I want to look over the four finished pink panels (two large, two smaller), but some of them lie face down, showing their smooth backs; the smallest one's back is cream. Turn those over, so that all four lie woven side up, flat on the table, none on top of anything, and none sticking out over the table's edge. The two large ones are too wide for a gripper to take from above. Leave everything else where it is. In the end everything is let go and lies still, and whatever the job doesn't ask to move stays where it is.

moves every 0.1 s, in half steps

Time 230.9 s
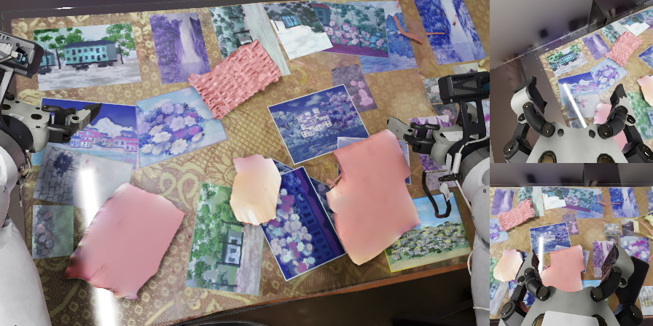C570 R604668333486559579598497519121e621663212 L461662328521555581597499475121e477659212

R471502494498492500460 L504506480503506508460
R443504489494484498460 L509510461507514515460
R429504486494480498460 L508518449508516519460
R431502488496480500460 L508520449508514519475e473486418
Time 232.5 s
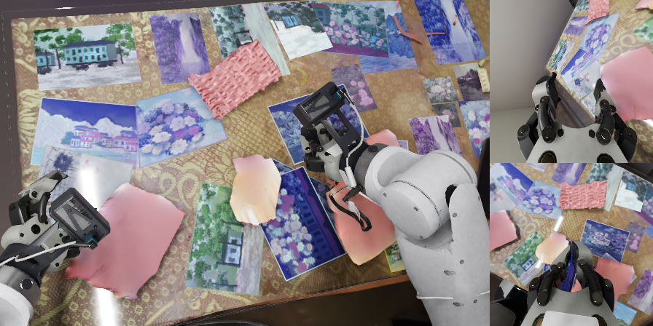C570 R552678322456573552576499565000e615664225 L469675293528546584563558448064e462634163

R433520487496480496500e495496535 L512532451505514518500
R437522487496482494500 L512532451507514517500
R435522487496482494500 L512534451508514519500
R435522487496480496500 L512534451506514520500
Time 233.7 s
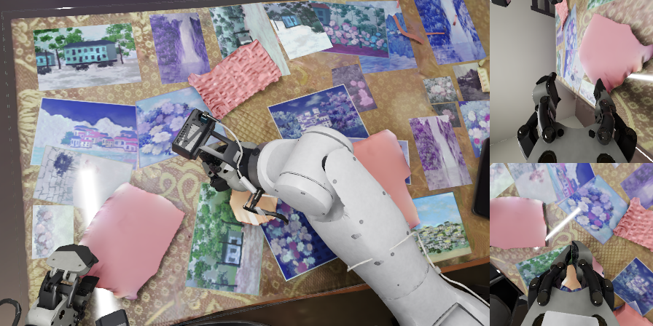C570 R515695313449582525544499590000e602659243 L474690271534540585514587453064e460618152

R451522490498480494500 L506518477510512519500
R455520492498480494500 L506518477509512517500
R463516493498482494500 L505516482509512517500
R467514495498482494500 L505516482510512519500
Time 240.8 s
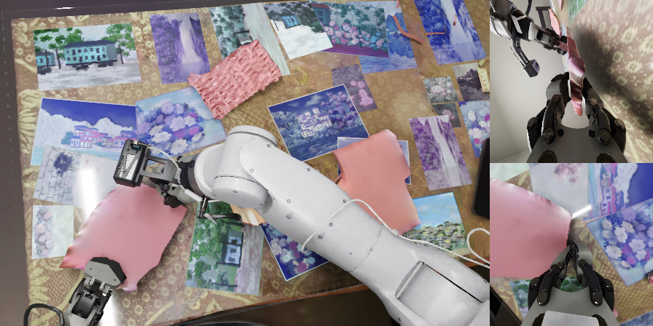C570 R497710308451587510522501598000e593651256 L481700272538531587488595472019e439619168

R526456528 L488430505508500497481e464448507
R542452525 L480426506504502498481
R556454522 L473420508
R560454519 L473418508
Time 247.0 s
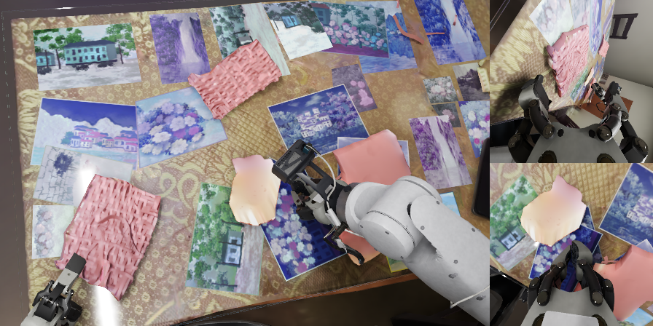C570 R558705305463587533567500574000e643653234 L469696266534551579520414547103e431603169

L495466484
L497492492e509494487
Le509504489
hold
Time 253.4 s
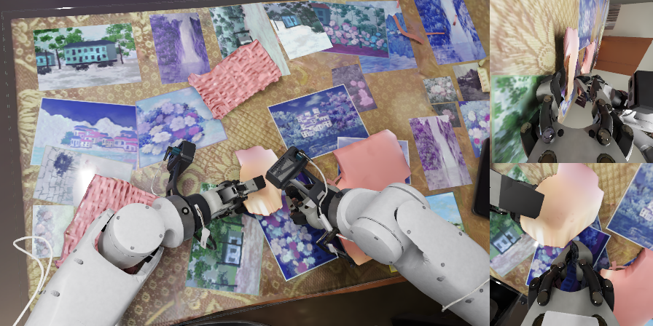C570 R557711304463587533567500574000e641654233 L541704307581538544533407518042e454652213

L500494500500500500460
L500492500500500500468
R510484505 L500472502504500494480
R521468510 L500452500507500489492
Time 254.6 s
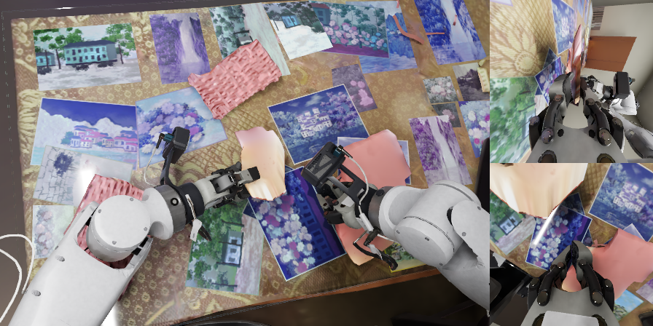C570 R568699303463587534567500574000e652648230 L539691309585528546524404513010e451651212

R513494493
R511492493
R511492493
R508496495
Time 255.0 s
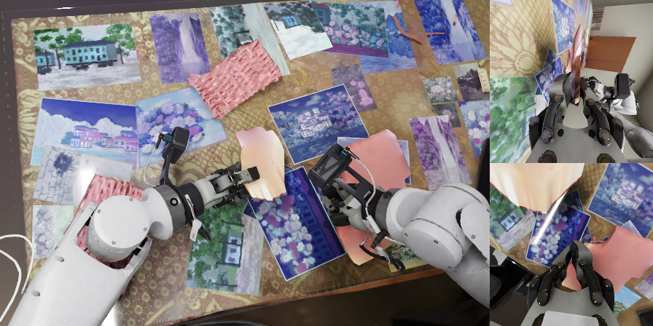C570 R570698302463587534567500574000e654646230 L539691309585528546524404513010e451651212

R504500498
hold
hold
R519500507502502502500 L500500500538514521491
R533500513502504502500 L500500500576526542491
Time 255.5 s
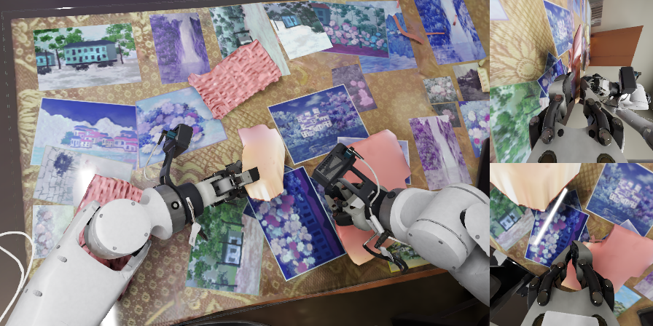C570 R572698302462586534568500573000e655645229 L539691309585527546535407492010e450650213

R541502517502506502500 L500502500586528547491
R539504517502506502500 L502502498586528547491
R539508517502506502500 L502504498584528547491
R537506515 L502500498586530547491e498498504
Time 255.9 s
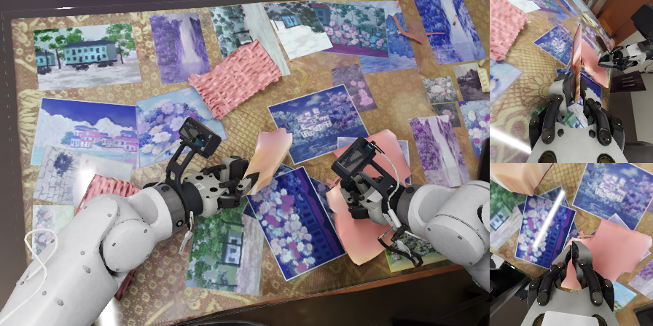C570 R580698306462585537570501571000e659642226 L539691309585528546553450432010e446647216

R535508513502504500500 L502500500586530547491e500500502
R531508516504506502500 L500498502586528545491
R529510512502506502500 L502498500586528545491
R527510510502506502500 L502500500588528547491
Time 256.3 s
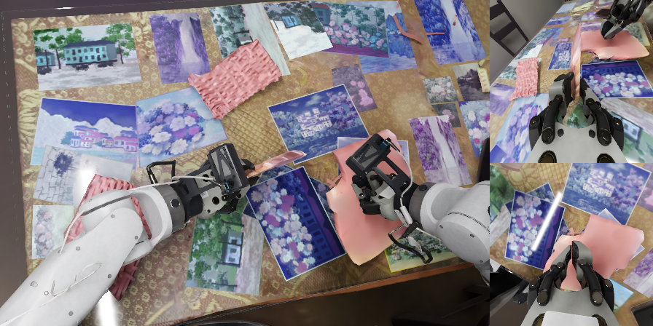C570 R585699308462583540573500569000e662640224 L538691309584527546544514411010e445646217

R523508508 L504500498586530547491
R523510506502504502500 L502500498586530547491
R521508508502506502500 L502500500586530547491
R519508507502506502500 L504500498586530547491
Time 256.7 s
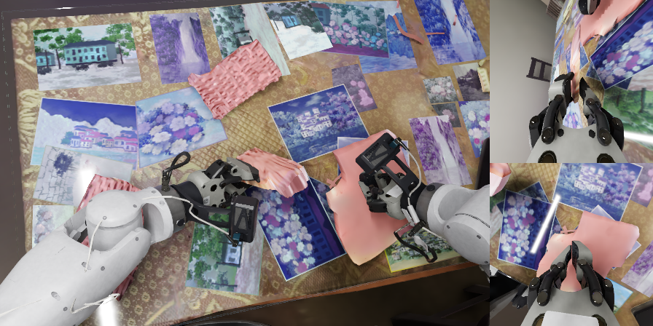C570 R589701310462582543575500566000e663638223 L538691309585527546509577437010e441642222

R517506507502504502500 L502498498586530547491e491488513
R516508505502504502500 L502500498586530547491e491490513
R515508507504506502500 L498514502548516526491
R514508505502506502500 L496528504509504507491
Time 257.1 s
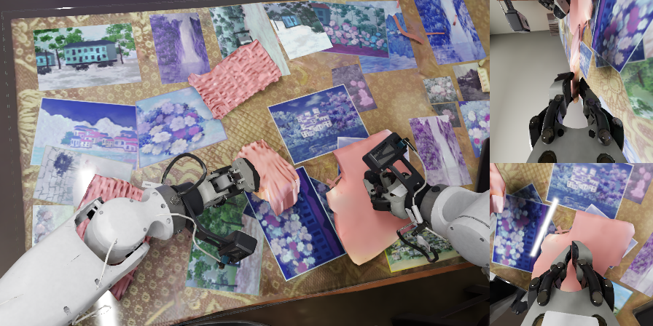C570 R592702312462580547578500563000e664637221 L538693309585528545476596486009e439641224

R514508505502504502500 L494532504
R515506507502504502500 L498524504
R514508505 L498524504
R514508505 L500522504500500502491
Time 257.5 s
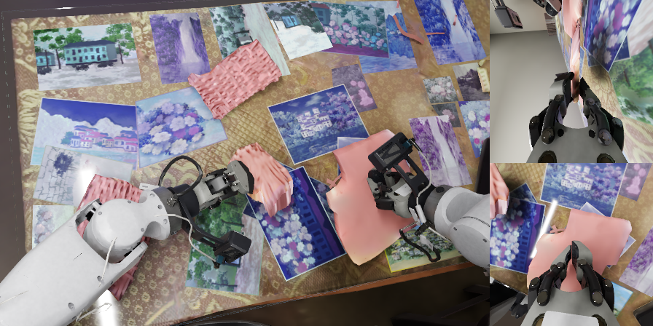C570 R594703313462579548579500561000e665637220 L537698310585529545475596486009e441642225

R508506503 L502512502
R508504503 L502510502
R506504504 L502512502
R508504503 L502514502
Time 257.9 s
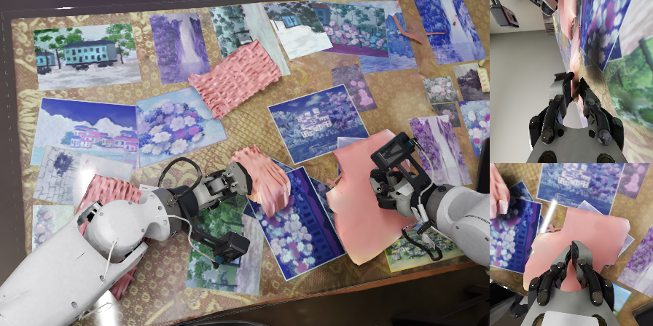C570 R596704313462579548579500561000e665636220 L537701310584529545474596486009e442643226

R508504503 L502512502500502502491
R508504503 L502512502
R508504503 L502512502
R506502504 L504508500
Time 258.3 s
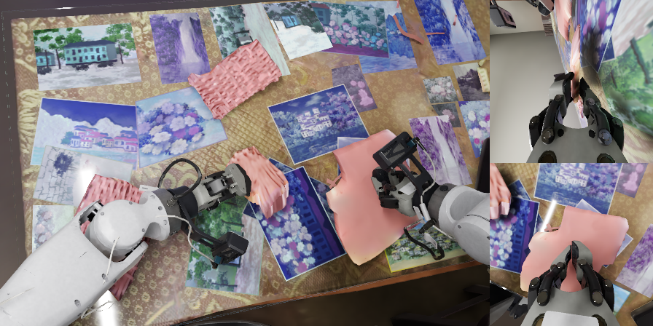C570 R597704314462579548579500561000e665636220 L537703310584530545473595485009e443643226

R504502502e496506494 L502504500
Re496506494
hold
hold
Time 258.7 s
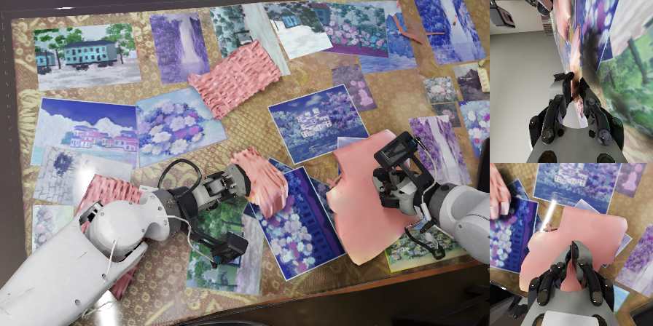C570 R597704314462579548579500561000e665637219 L537704310584530544473595486009e443643226

hold
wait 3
L502496500498500504540
L500494500497500508540
L498486502493500513540
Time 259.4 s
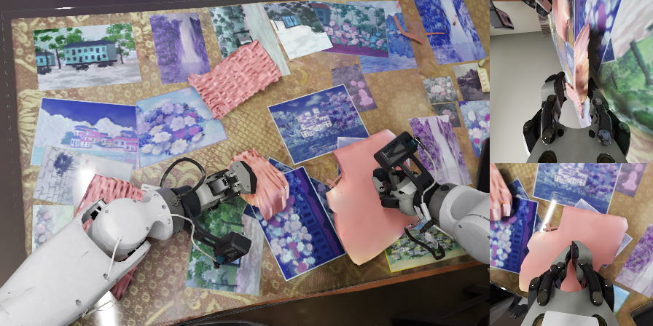C570 R597704314462579548579500561000e665637219 L537703310583535543469594483045e443643227

L496484502489500519540
L500480502491500519540
L500484502491500519538
L487492493493500515522
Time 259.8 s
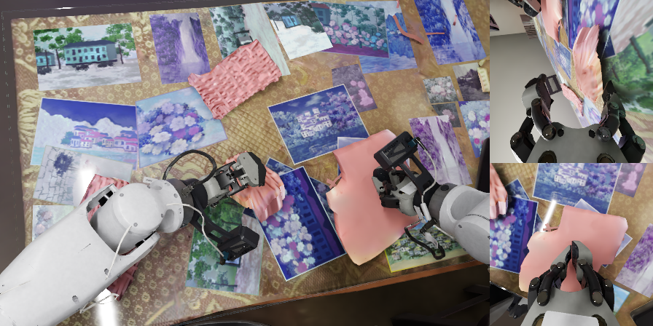C570 R597704314462579548579500561000e665637219 L537701310577550540456587477098e440640228

L475494488497500508509
L465496483496498506500
L462488481
L469464484502500496500
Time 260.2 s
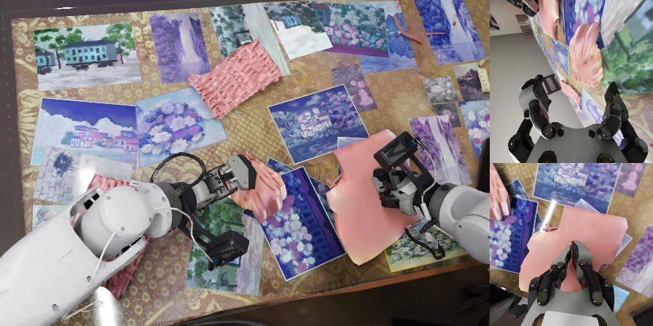C570 R597704314462579548579500561000e665637219 L531698307575552540454585476103e434635226

L475444486504500494500
L471424484
L465414483
L469424486
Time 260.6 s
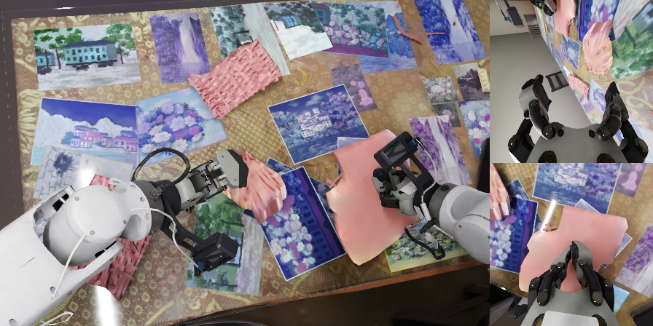C570 R597704314462579548579500561000e665637219 L525683304577550541456587477103e427626222

L475440488
L485470491
L494492496
hold
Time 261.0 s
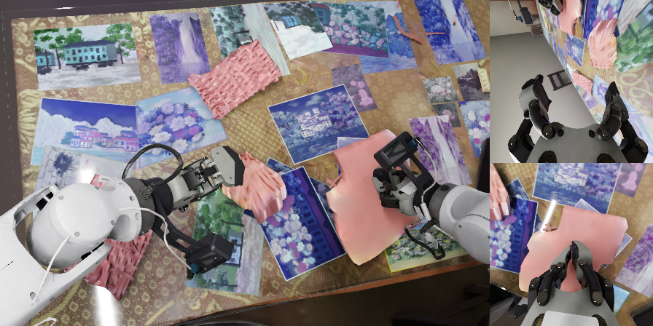C570 R597704314462579548579500561000e664637219 L523677302577550541456587477103e424621220

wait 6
R500504500
R500510500
R498512500
R498512498
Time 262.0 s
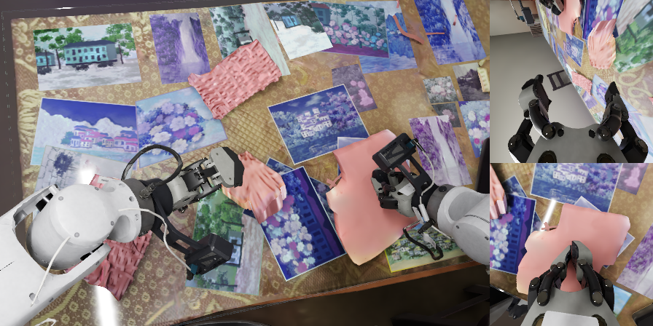C570 R598706314463579548579500561000e664638219 L523677302577550541456587477103e424621220

R498510500
R498512500
R500500500
R500500500
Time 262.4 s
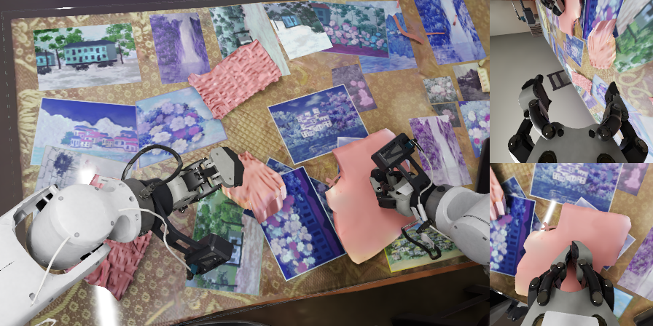C570 R597707314462579549579500561000e664638219 L523677302577550541456587477103e424621220

R500500500
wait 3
R500502500
R500504500
R501504492
R505504484
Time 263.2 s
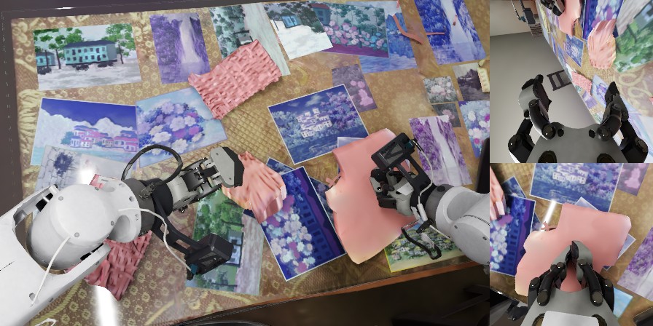C570 R597707314462579549579500561000e664638219 L523677302577550541456587477103e424621220

R508504469
R511506461
R514506453
R516506447
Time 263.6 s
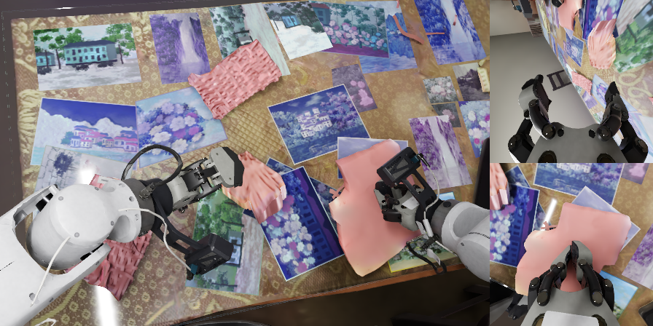C570 R599707307462578549579500561000e668633215 L523677302577550541456587477103e424621220

R516506445
R516506445
R515506443
R515506443
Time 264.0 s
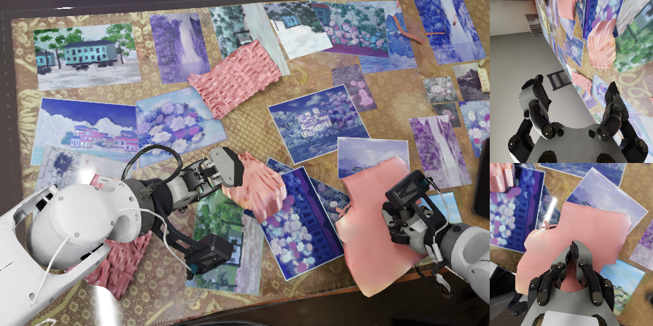C570 R602707298462578550579500561000e672624211 L523677302577550541456587477103e424621220

R514508447
R512508451
R509508465
R508508469e505482492
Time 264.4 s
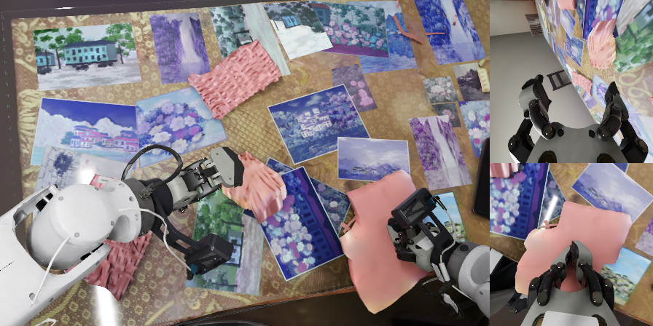C570 R604707291462578549579500561000e675617210 L523677302577550541456587477103e424621220

R508506469e505482492
R506508473
R504508478
R504506478
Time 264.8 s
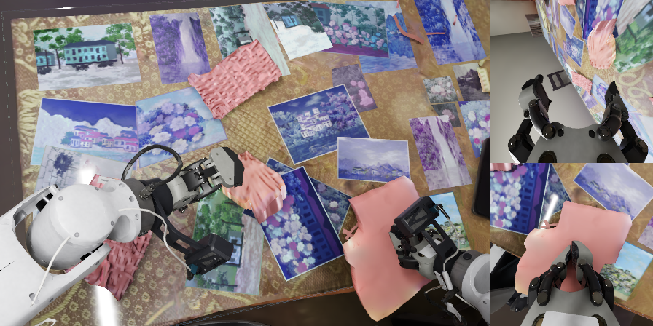C570 R605707288462578550579500561000e676614209 L523677302577550541456587477103e424621220

R504506476
R505506482
R505506482
R505506482
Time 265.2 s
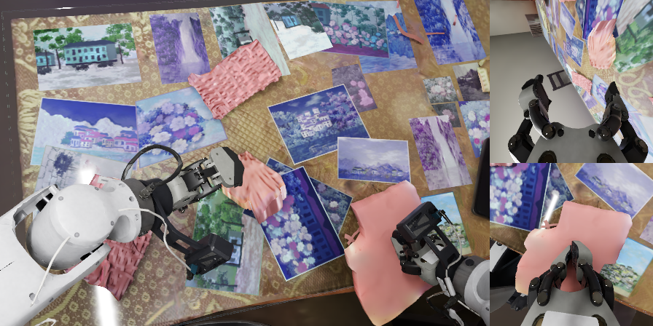C570 R606707286462578549579500561000e677612210 L523677302577550541456587477103e424621220

R504506480
R503506484
R501506488
R501506490
